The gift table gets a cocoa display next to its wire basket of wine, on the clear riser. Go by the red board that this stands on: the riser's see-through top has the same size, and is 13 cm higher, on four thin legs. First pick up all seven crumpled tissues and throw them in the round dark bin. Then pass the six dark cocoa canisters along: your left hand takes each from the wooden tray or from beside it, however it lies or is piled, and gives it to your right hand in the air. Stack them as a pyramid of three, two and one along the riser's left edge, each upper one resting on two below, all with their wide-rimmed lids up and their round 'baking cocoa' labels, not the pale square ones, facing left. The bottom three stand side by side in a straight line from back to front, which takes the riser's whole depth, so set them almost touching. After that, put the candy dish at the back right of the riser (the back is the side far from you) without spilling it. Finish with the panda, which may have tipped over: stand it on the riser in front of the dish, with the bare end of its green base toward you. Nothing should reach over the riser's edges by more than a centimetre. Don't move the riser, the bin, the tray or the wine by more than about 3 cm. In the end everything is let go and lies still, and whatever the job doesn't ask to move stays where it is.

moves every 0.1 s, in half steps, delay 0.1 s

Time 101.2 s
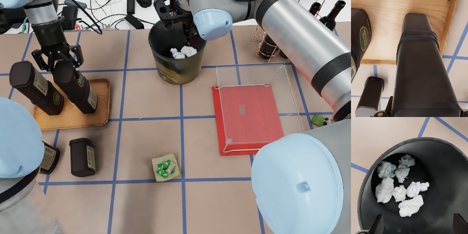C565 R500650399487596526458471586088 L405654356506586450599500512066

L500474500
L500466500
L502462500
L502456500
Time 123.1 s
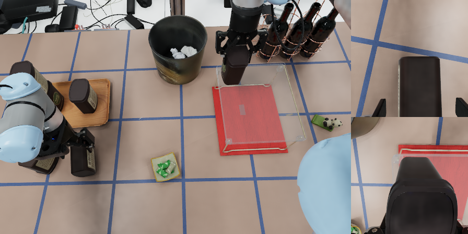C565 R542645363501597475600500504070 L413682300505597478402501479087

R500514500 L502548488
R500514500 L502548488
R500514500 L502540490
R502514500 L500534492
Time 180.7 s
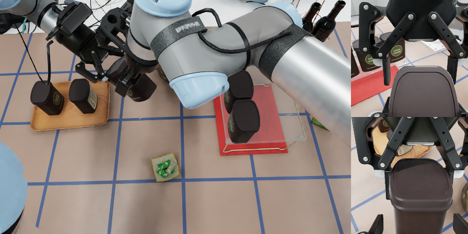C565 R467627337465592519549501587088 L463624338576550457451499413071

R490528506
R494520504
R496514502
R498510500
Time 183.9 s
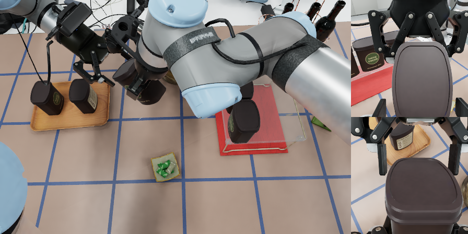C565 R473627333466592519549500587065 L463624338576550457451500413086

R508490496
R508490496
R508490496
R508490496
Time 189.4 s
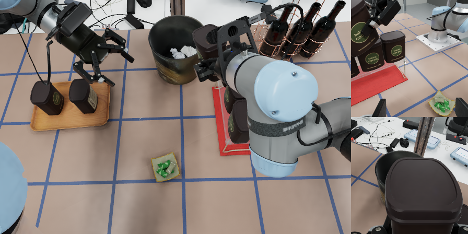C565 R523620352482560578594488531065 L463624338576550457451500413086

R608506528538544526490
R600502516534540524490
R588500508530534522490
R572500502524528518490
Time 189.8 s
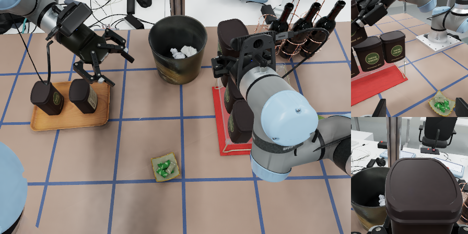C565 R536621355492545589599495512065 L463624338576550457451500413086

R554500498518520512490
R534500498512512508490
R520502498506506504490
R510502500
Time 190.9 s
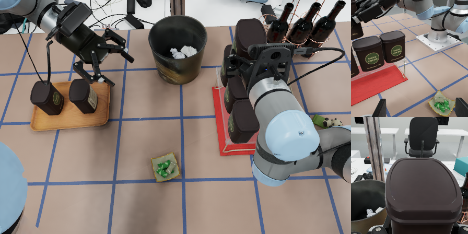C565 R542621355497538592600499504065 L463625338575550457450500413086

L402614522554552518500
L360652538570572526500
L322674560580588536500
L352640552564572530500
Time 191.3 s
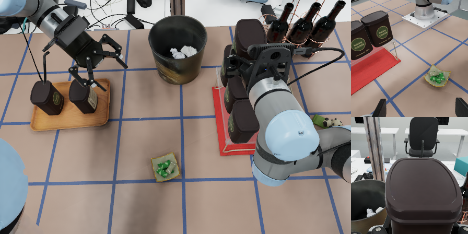C565 R542621355497538592600499504065 L450639341560567456431515429086

L330638570564578536500
L314630584560582542500
L296624596560586548500
L294608602554586550500
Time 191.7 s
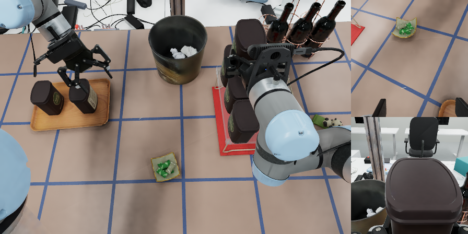C565 R542621355497538592600499504065 L429656350533586461409517461086

L312584594544574548500
L354558574532556538500
L402534550520536526500
L442520530512522516500
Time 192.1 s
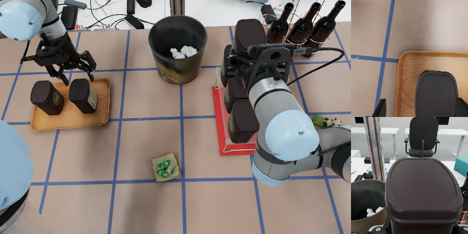C565 R542621355497538592600499504065 L408665360506596472400504491086

L470510516506512508500
L486506508502506504500
L494504504
L498504502
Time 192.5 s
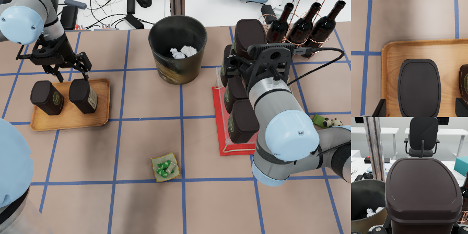C565 R542621355497538592600499504065 L405666362501597474400500496086

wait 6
R500504500 L500512496
R500510500 L500522492
R500514498 L500534490
R500520498 L500542486
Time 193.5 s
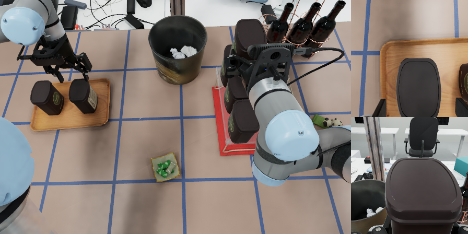C565 R542621355497538592600499504065 L405668362501597474400500497086

R500522498 L500544486
R500522498 L498546486
R500522498 L498548486
R500522498 L498548486
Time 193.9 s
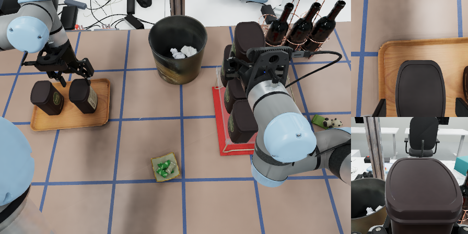C565 R542623355497538592600499504065 L405674360501597474400500497086

R500518498 L498544488
R500518500 L500542488
R500518500 L500540488
R500518500 L500534490
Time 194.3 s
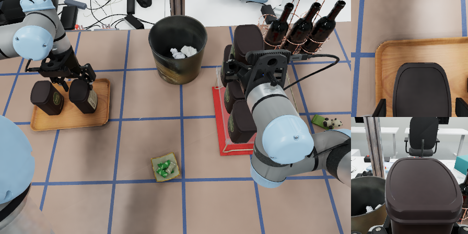C565 R542625355497538592600499504065 L405678359501597474400500497086

R500518500 L498528490
R500514500 L498520492
R500510500 L498514494
R500508500498500500523 L498508496500498500460
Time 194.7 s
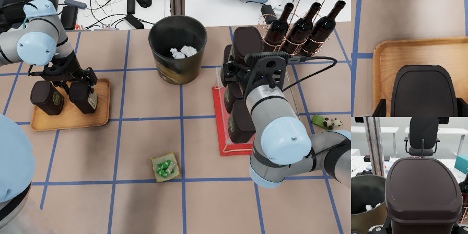C565 R542627355497538592600499504065 L405682358501597474400500497086

R500506498498500500523 L498506498500498500460
R500504498498500500523 L498504498500498500460
R500504498500500500523
R500502500500500500520 L500500498500498500460
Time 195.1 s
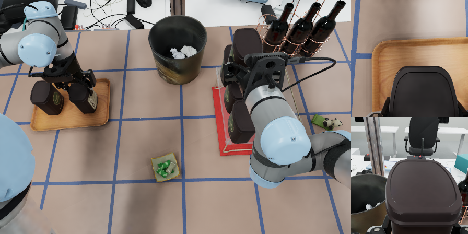C565 R542628355497539592600499504076 L405682358501597474400500496072

R500502500 L500498498500500500460
R500498490 L500486498500500500460
R500496482 L500474498500500500460
R500492474 L500462498
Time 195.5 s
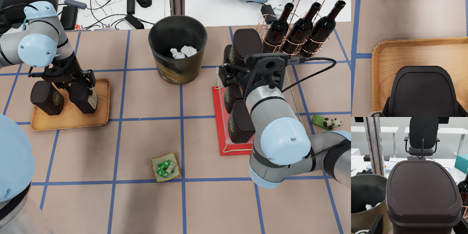C565 R542628354497538592600499504087 L405682358501597474400500496071

R500490474 L500460500
R500490472 L500454502
R500488470 L500452502
R500488466 L500448502
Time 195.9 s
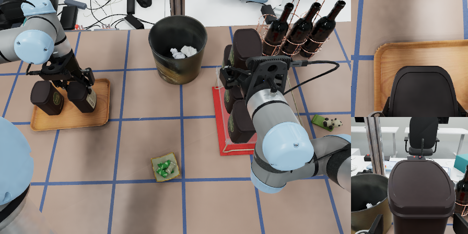C565 R542626352497538592600499504087 L405679358501596474400500496071

R500486466 L500448502
R500486466 L500448502
R500488468 L500452502
R500492476 L500462500
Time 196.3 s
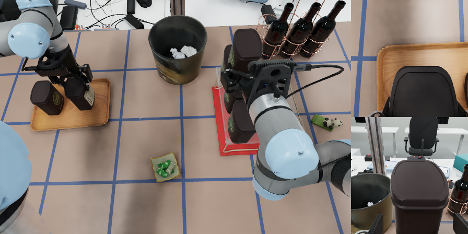C565 R543625347497538592600499504087 L405673358501596474400500496071

R500492478 L500472500
R500490478 L500480500
R500490478 L500486500
R500488478 L500488502
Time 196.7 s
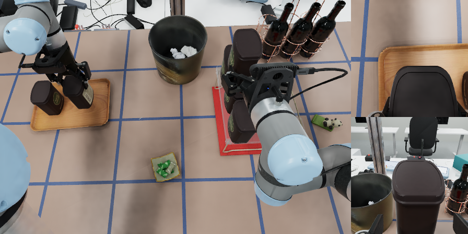C565 R543623345497538592600499504087 L405671358501596474400500496071

R500490478 L500490502
R500490480 L500494502
R500492482
R500492484
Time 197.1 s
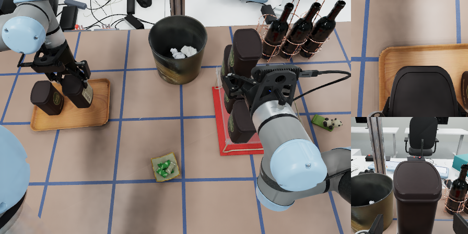C565 R543622343497538592600499504087 L405670358501597474400500496071

R500492484
R498494486
R498494488
R498496488
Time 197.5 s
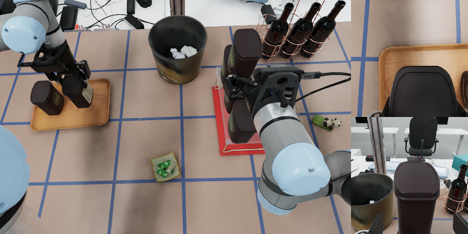C565 R543621341497538592600499504087 L405670358501597474400500496071

R500496490
R500496490
R500496490
R500496490
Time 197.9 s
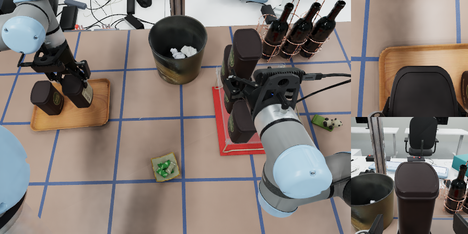C565 R543620340497538592600499504087 L405670358501597474400500496071

R500496490
R500496492
R500498492
R498498492
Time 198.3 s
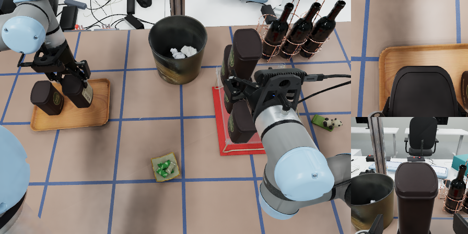C565 R543620339497538592600499504087 L405670358501597474400500496071

R498498492
R498498490
R500498492
R500498494
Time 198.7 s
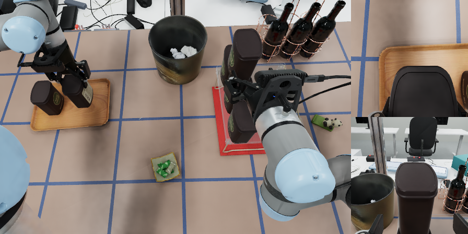C565 R543619338497538592600499504087 L405670358501597474400500496071

R500500496
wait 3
L506496496500498498490
L520486490500492498490
L540470478500482496490
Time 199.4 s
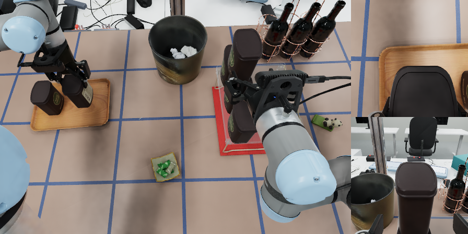C565 R543619338497538592600499504087 L405669358501597474400500496071

L566452460500470494490
L592432444498458492490
L616416426496448490490
L636400410494440490490
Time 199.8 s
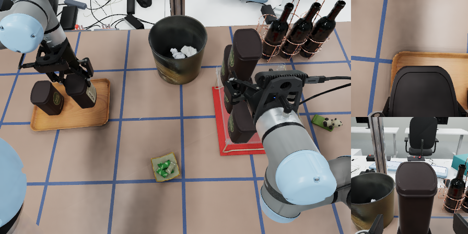C565 R543619338497539592600499504087 L412664354506597475401502485071

L650390394492432488490
L660382380488428488490
L664380368486424486490
L664380360482422486490
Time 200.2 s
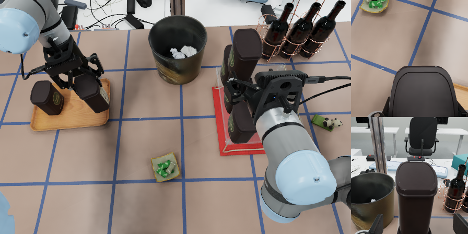C565 R543619338497539592600499504087 L429651343517595476409506459071

L658382356478424486490
L650388356476426486490
L638398360474432486490
L622410368474438488490
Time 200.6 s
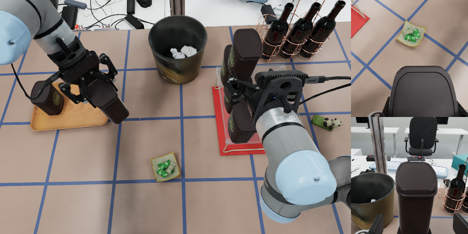C565 R543619338497539592600499504087 L450635324532592476430506429071

L604424384476446490490
L584438402478458492490
L560456428484468494490
L538472452488480496490
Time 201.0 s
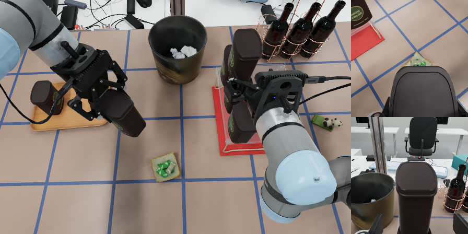C565 R543619338497538592600499504087 L462625311541588476447502415071

L522486472494488498490
L512494484496494498490
L506498492
L502500496
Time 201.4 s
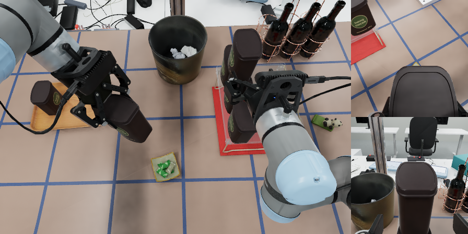C565 R543619338497538592600499504087 L465624308543587476451500413071

L502502496
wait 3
R488502498498496500500
R456508492496482498500
R410516480494464496500
R356522460490440494500
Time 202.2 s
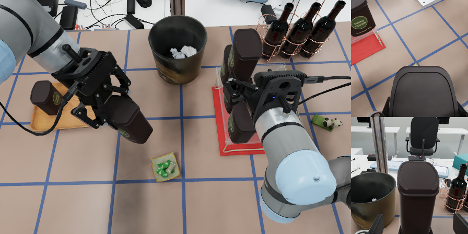C565 R541620337495539592600499506087 L465624307543587476451500413071

R308526436490420494500
R274526406490404494500
R256522374492392496500
R310514392494414498500
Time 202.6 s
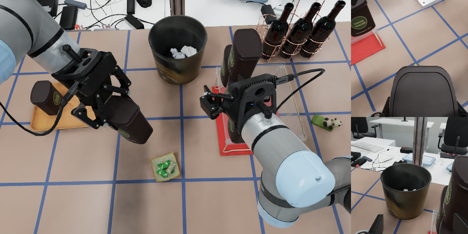C565 R517623330465544583591497541087 L465624307543587475451500413071

R314508374496414502500
R328500362498414504500
R336494352500414506500
R356490356500422508500
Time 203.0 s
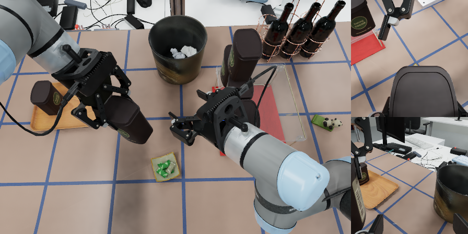C565 R494624315437545563570499571087 L465624307543587475451500413071

R392488380502438506500
R430490416500460506500
R460494448500476504500
R480496472500488502500
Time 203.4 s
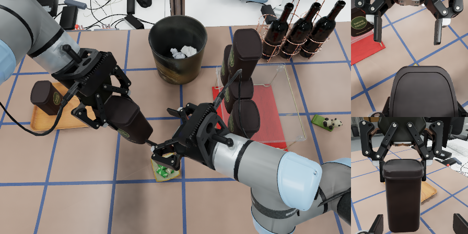C565 R482623301422543546551500586087 L465624307543587475451500413071

R490498486500494500500
R496500492
R498500496
hold
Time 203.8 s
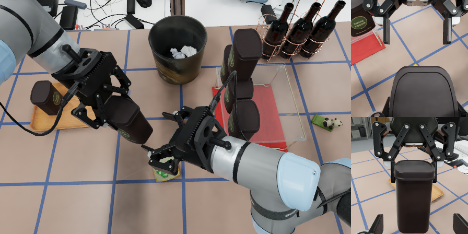C565 R481623300421543545549500587087 L465624307543587475451500413071

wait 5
L508496496
L518490490
L528486484
L536480480
L540478478
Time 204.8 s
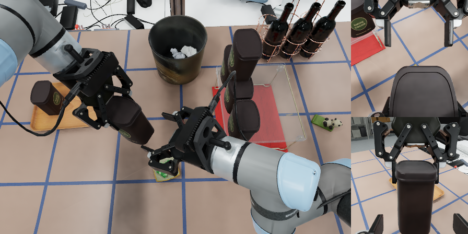C565 R480623300421543544549500587087 L467623306543587475451499413071

L540476476
L532482482
L532480480
L532480480
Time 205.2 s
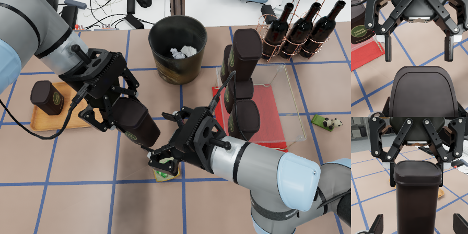C565 R480623300421543544549500587087 L471621304543587475451500413071

L536478478
L538478476
L538478478
L538478476
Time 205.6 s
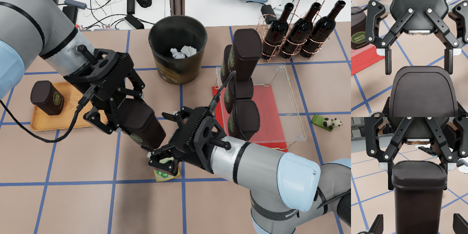C565 R480623300421543544549500587087 L476618302543587475451500413071

L540478476
L534480480
L530482482
L524484486
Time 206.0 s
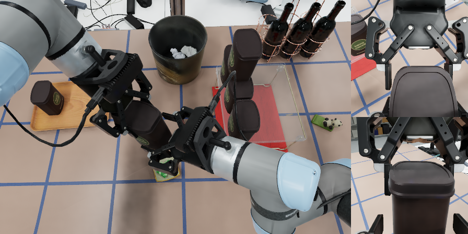C565 R480623300421543544549500587087 L480616299543587475451499413071

L518488490
L512492492
L508494494
L504496496
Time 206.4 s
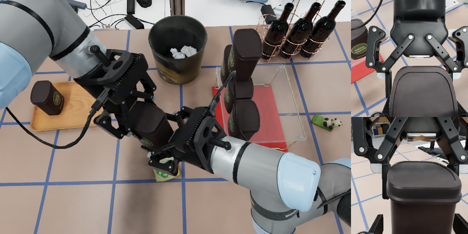C565 R480623300421543544549500587087 L482615298543587475451499413071

R500500500500500500460 L504496496
R500500500500500500460 L502496498
R500500500500500500460 L502496498
L502496498
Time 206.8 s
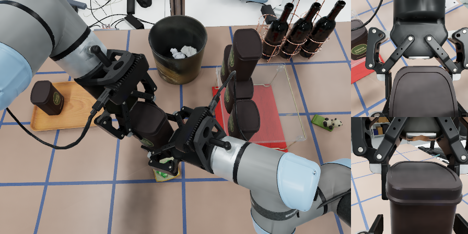C565 R480623300421543544549500587074 L482615298543587475451499413071

R500500498500500500460 L502496498
R500500498500500500460 L502496496
R500500498500500500460 L502496496500500498516
R500500498500500500460 L502498496500500498516
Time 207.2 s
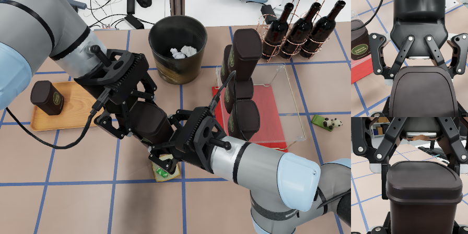C565 R480623300421542545549500587065 L482615298543587475451500413071

L504498496500500498516
L502498498500500498516
L498490500500500500515
L490484504
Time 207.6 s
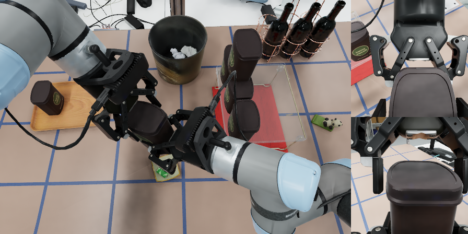C565 R480623300421542545549500587065 L482614298544586476451500413086

L486476506
L484472508
L484476508
L486478508
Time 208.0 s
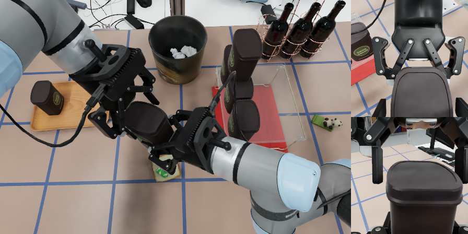C565 R480623299421543544549500587065 L481611299544587476451500413086

L486480508
L486480506
L488482506
L488484506
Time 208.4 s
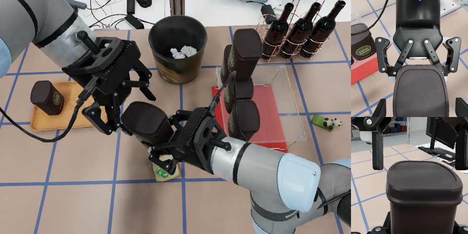C565 R480623299421543544549500587065 L479609299544587476451500413086

L490486506
L490488506
L492488504
L492490504
